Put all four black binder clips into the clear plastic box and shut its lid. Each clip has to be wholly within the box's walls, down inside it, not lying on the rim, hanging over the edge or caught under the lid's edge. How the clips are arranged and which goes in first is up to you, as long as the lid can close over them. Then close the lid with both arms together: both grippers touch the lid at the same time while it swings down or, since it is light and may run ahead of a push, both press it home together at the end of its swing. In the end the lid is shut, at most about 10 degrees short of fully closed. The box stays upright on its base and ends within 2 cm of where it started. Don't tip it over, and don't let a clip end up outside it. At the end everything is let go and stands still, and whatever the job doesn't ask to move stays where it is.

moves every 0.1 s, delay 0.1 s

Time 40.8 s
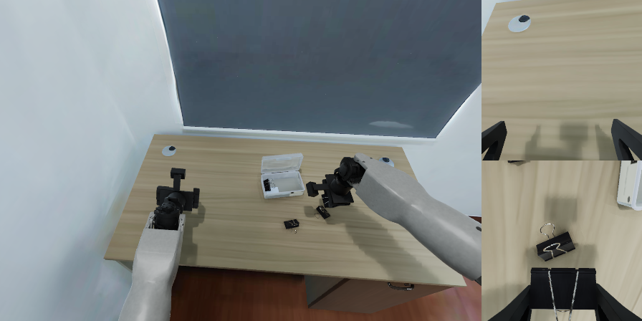C550 R578683361497599511494489599049e631615262 L448677369494560580599513497089e453649217 E500551

R469493521504499501490
R475493514503499502490
R474493515503499502490
R474495518504499501490
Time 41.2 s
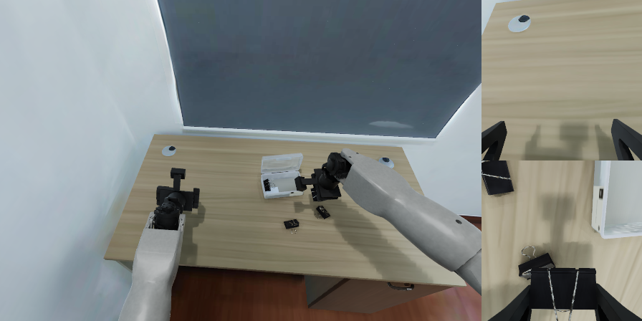C550 R568681367495599515493484599049e625617266 L448677369494560580599513497089e453649217 E500551

R471496522505500501490
R475495515503500501490
R474495514503499501490
R473495518504499501490
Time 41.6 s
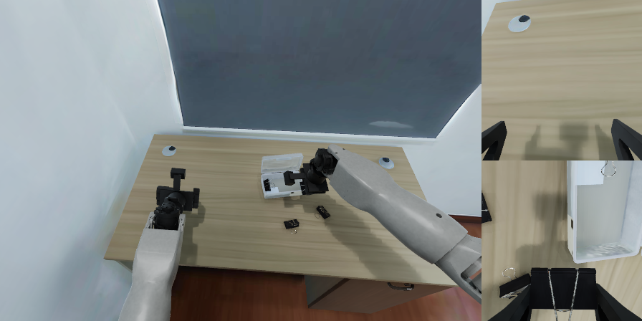C550 R559681373494598520492480598049e618619271 L448677369494560580599513497089e453649217 E500551

R470495522505499501490
R476495514503499501490
R478497512502499501490
R481498512502500501490
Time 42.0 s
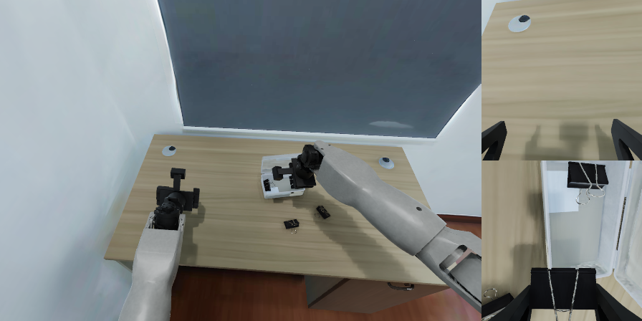C550 R549680379492597524491475597049e611620275 L448677369494560580599513497089e453649217 E500551

R483498515503500501490
R482498512503499501490
R487498508
R491501506
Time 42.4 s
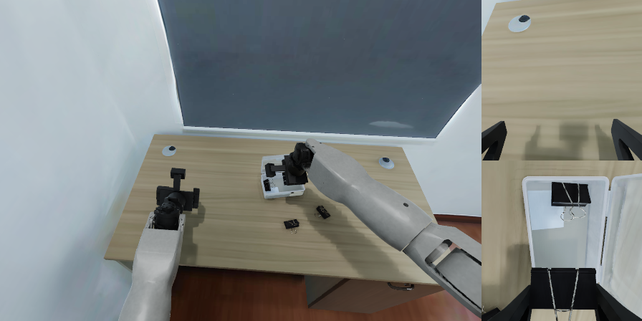C550 R544680383492596527491472596049e606620277 L448677369494560580599513497089e453649217 E500551

R495503506
R497504506
R495503506501500500490
R495503505
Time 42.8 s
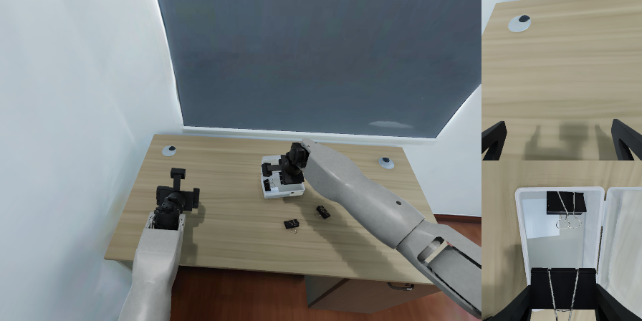C550 R542682385492596527491472596049e604620278 L448677369494560580599513497089e453649217 E500551

R497503504
R498504503
R499502503
R500500502
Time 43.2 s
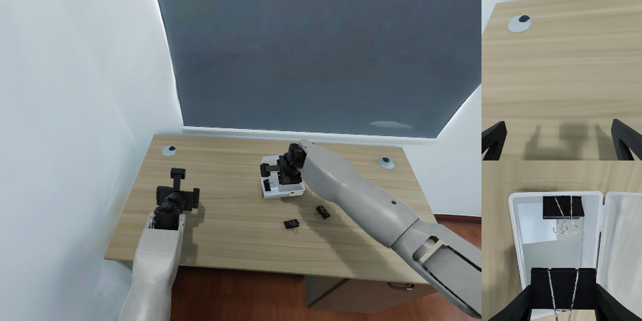C550 R542684386492596528491472596049e602621279 L448677369494560580599513497089e453649217 E500551

R500498502
R500498502
R500498502
R500498501
R500498501
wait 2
R500506502
R499513503
R497522505
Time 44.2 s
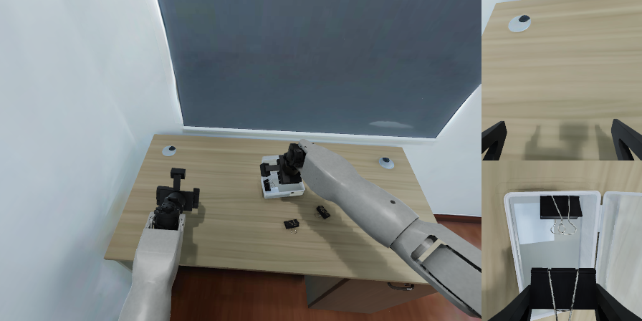C550 R542685387492596529491471595049e601621279 L448677369494560580599513497089e453649217 E500551

R494526505
R494519502
R492516501
R491515503
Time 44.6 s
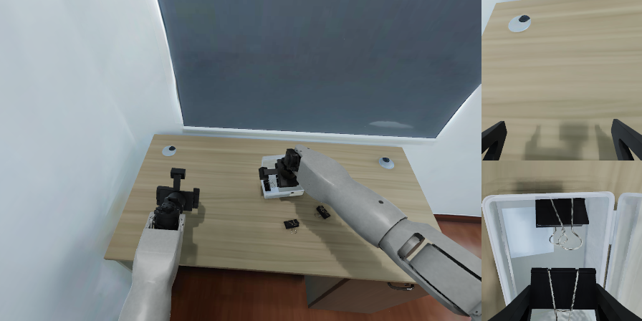C550 R541693389492596528491471595049e596622280 L448677369494560580599513497089e453649217 E500551

R491515504
R493509501
R494506501
R496506502
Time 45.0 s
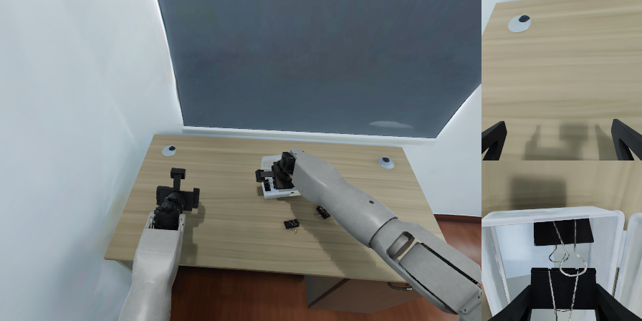C550 R538698390492596528491471595049e592623281 L448677369494560580599513497089e453649217 E500551

R496507503
R495507502
R495506501
R495505501
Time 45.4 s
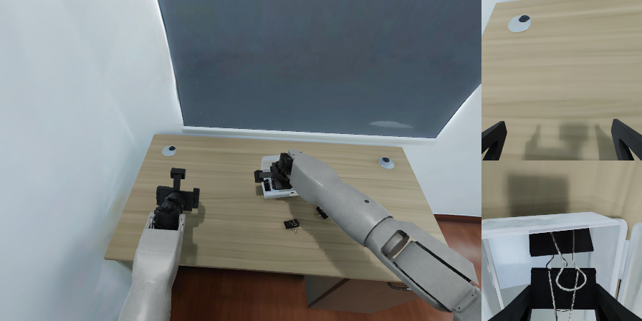C550 R537700391492596528491471595049e589623282 L448677369494560580599513497089e453649217 E500551

R496504501
R497503501500500500514
R498502500500500500507
R499501500500500500505
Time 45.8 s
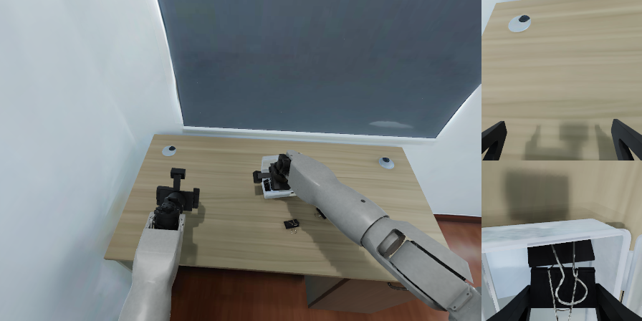C550 R536701391492596528491471595058e588623282 L448677369494560580599513497089e453649217 E500551

hold
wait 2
R500496499
R501493497
R504482493500500500510
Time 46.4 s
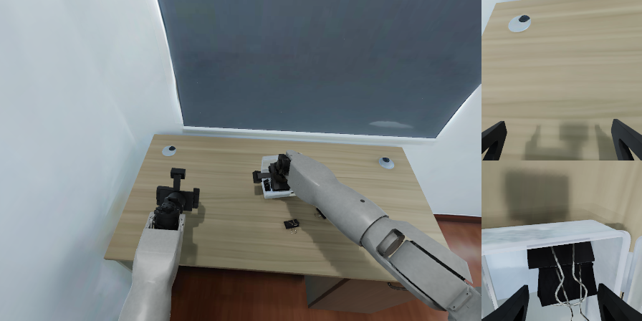C550 R535700391492595528491471595057e589623282 L448677369494560580599513497089e453649217 E500551

R507473490500500500510
R515466487499499499506
R521464484
R529473482497497498500
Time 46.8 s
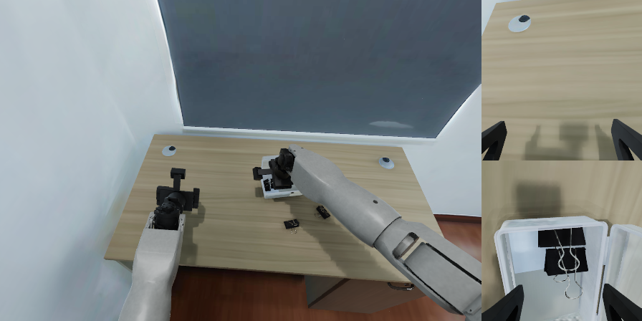C550 R537687387491596527489472595065e598621280 L448677369494560580599513497089e453649217 E500551

R534483480496495497500
R534491482495495496500
R536497480495494496500
R535500479494493496500
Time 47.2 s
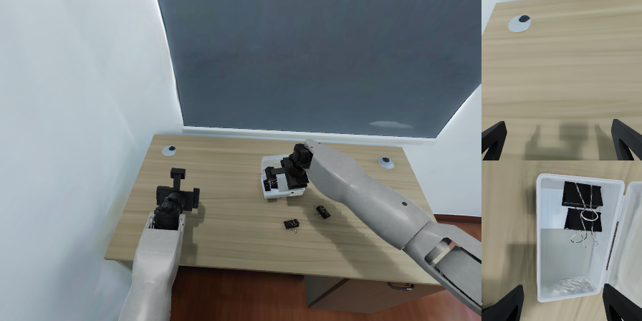C550 R549682380494597522481477596065e610619277 L448677369494560580599513497089e453649217 E500551

R536500478493493496500
R527501486496496497500
R527502486496496498500
R529505481494493498500
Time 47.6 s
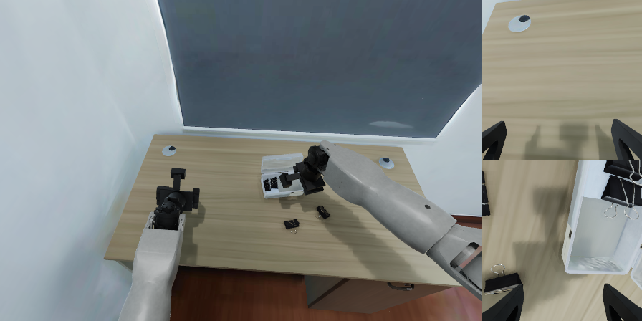C550 R560682374496599515473484595065e618616274 L448677369494560580599513497089e453649217 E500551

R533507476493492497500
R528505485495496497500
R526506486495497497500
R524506485495495498500
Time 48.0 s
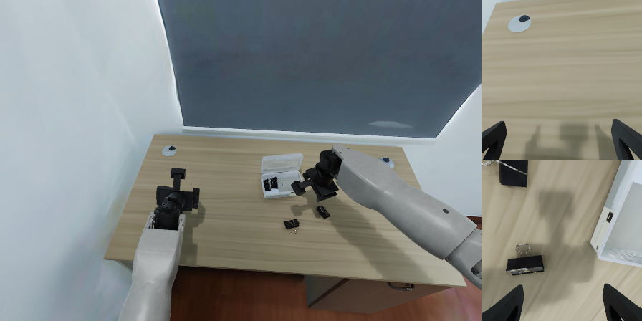C550 R569683368498600507464492593065e625614271 L448677369494560580599513497089e453649217 E500551

R523507484495495499500
R523505487496497498500
R517504491497498498500
R511506493
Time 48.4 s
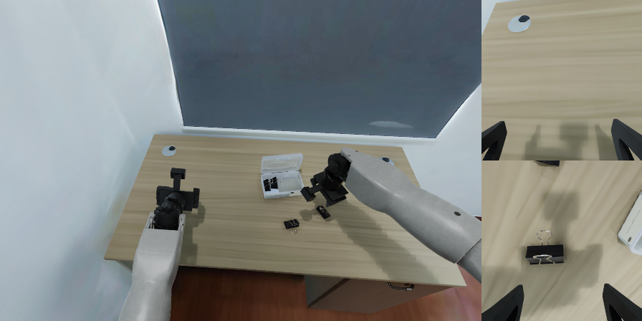C550 R576685363500600503459497591065e628613269 L448677369494560580599513497089e453649217 E500551

R508508494498499500500
R507509493
R507508494499499499500
R508507495499499499500
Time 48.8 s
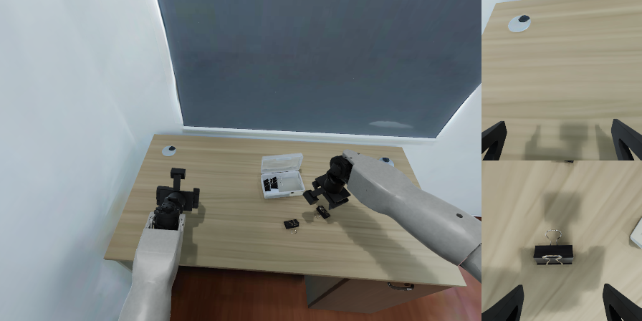C550 R577687361499600501457499590065e629613268 L448677369494560580599513497089e453649217 E500551

R506505497
R504506498
R503507499
R502506498
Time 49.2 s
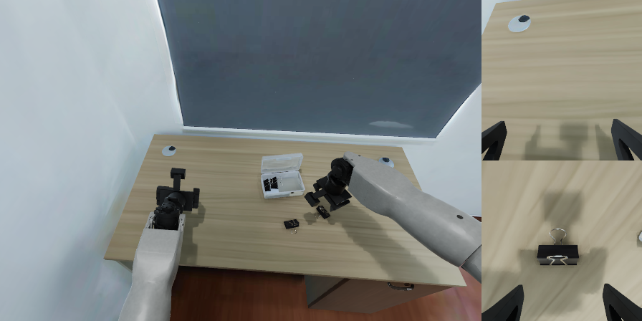C550 R578689361500600500456499590065e629613267 L448677369494560580599513497089e453649217 E500551

R502504498
R501502498
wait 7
R500506500
R500511499
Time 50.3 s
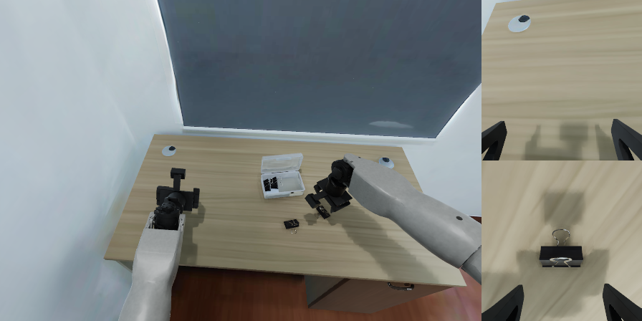C550 R579690361500600500456499590065e629614267 L448677369494560580599513497089e453649217 E500551

R501520498
R499523497
R498522497
R498514498
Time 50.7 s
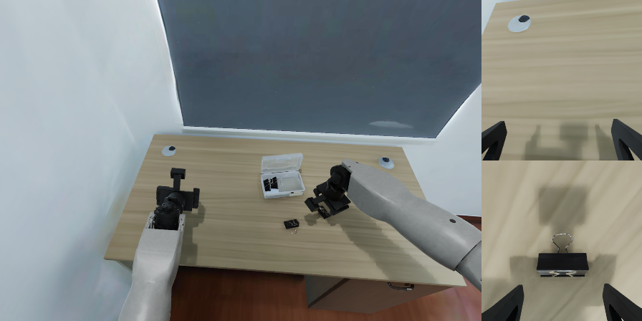C550 R579698360500600500456500590065e627615267 L448677369494560580599513497089e453649217 E500551

R498510500
R498509500
R499509501
R498509499
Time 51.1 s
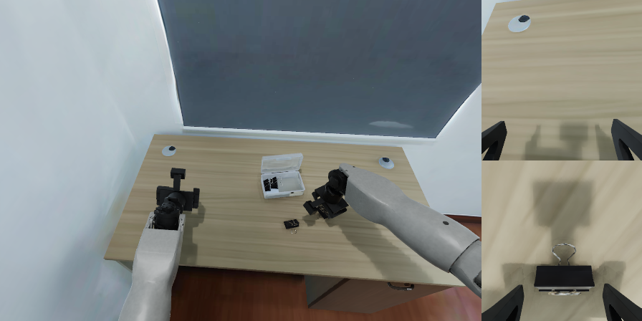C550 R579702360500600500457500590065e625617266 L448677369494560580599513497089e453649217 E500551

R499509499
R498506499
R498505500
R498506500
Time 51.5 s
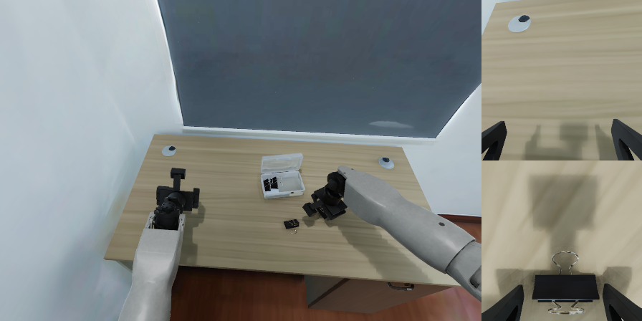C550 R579704360500600500457500590065e624617266 L448677369494560580599513497089e453649217 E500551

R499504500
R499502499
hold
hold
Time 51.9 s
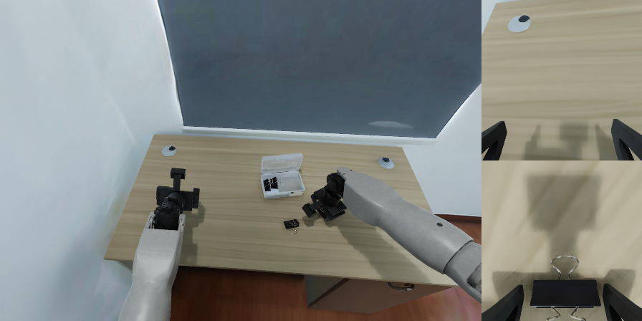C550 R579705360500600500457500590065e624618267 L448677369494560580599513497089e453649217 E500551

hold
R499500500499500500476
R499500500499500500476
R499500501500500500487
R500500500500500500492
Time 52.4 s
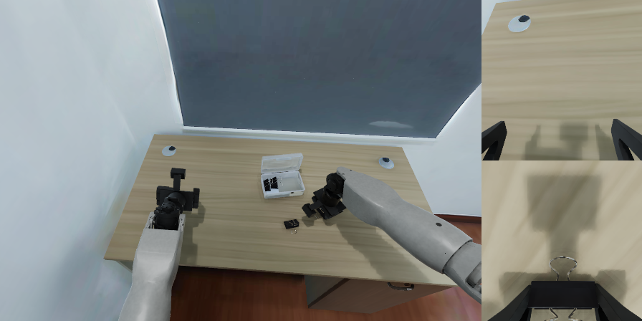C550 R579705360500600500456500590049e624618267 L448677369494560580599513497089e453649217 E500551

R500500500500500500492
R500500500500500500492
R500495500
R500490500
R502478500
R502468501
R500461507502503499490
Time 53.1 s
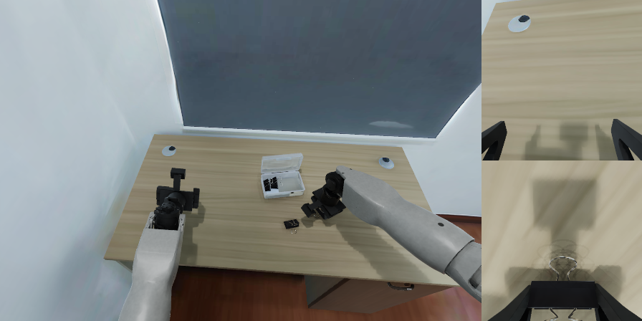C550 R577700358500600499455501589049e625617267 L448677369494560580599513497089e453649217 E500551

R495461513503504499490
R483469517505505500490
R475477520507507500490
R474483518506506500490
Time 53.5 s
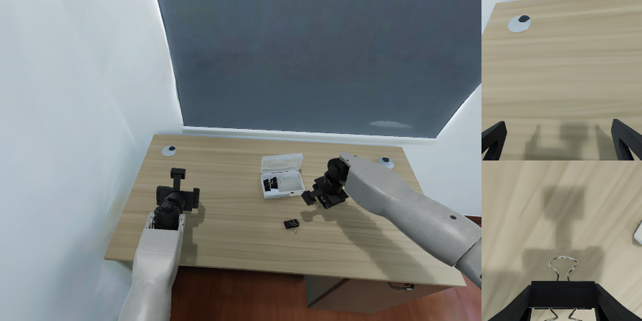C550 R575687365502600505463496593049e625615269 L448677369494560580599513497089e453649217 E500551

R470487518506506501490
R470488522507508501490
R469488523508508501490
R467489524508507502490
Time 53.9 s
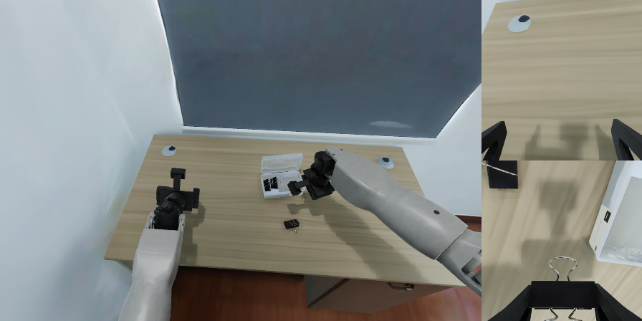C550 R563683371502599513472488595049e619617273 L448677369494560580599513497089e453649217 E500551

R468492524508508502490
R470494523507508501490
R480496514504504501490
R482497513504504501490
